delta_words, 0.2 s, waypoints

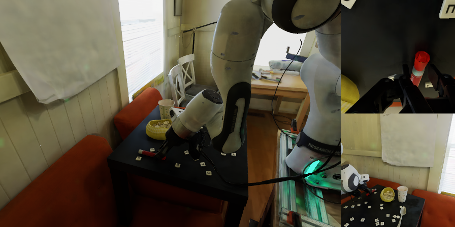R -47 502 588, -52 83 19, -34 0 -94, 34. Camera 520, 0 47 88, 100 -1 0

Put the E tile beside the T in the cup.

R right 9 up 21 near 4 tipright 1 open 1
